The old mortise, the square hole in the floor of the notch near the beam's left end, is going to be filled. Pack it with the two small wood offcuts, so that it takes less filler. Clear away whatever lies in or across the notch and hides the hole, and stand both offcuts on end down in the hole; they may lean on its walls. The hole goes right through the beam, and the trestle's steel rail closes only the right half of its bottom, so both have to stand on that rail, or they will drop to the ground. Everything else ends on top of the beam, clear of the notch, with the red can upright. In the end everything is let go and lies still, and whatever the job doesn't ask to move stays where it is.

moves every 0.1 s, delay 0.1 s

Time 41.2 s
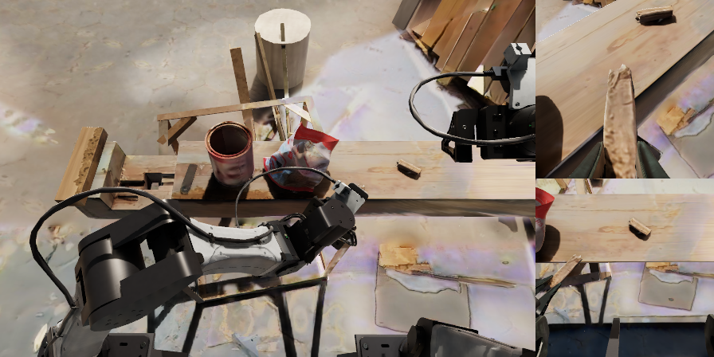C561 R583599312500588548600497505098 L543659317558551564572504431020

L470467472498501495490
L466471476496499496490
L462475478494497498490
L457481483491496500490
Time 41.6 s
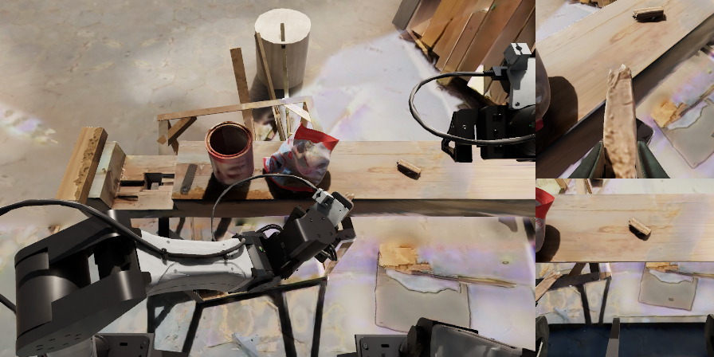C561 R583599312500588548600497505098 L533652309560551562572501430020

L454485487489494502490
L451490493487493504490
L449494497486492505490
L446499502484491506490
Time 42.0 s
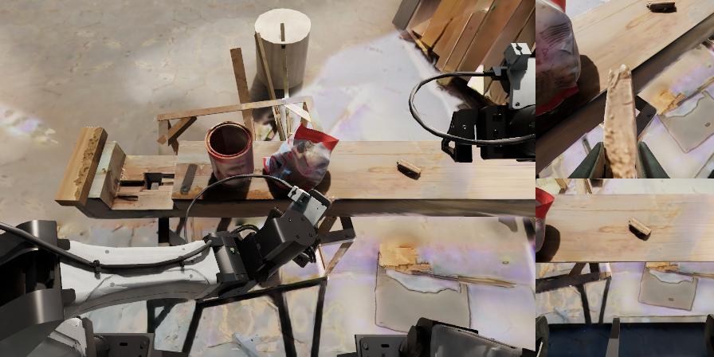C561 R583599312500588548600497505098 L522646306555557561575496435020

L445502502483491507490
L446503501483491507490
L446503500482491507490
L447502500482491507490
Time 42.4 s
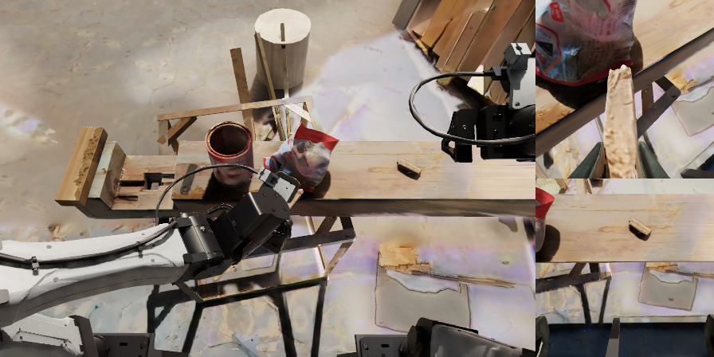C561 R583599312500588548600497505098 L507645310545568558583493445020

L448501500482491507490
L451497500482491506490
L453494500483492505490
L453493500483492504490
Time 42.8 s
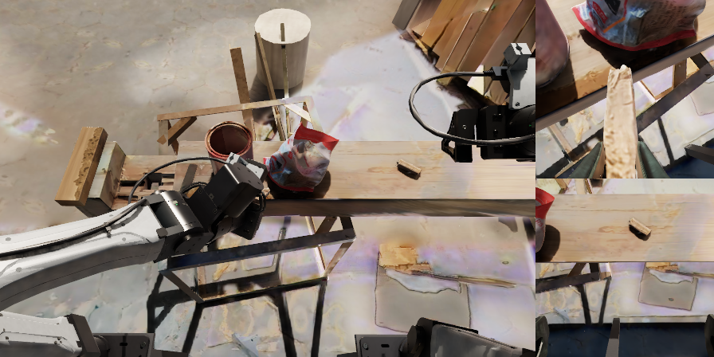C561 R583599312500588548600497505098 L492646314532580551590492457020

L452493499483492505490
L452493498483492505490
L453493497483492505490
L453494496483493505490
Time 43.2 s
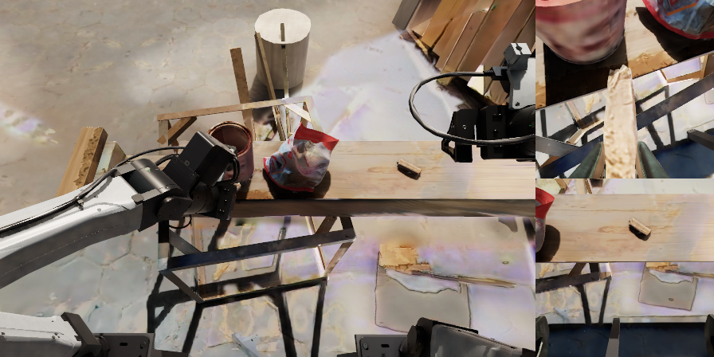C561 R583599312500588548600497505098 L477645319522588541595490470020

L453495495483494506490
L454497495482494506490
L454500495481494507490
L455504496481495507490
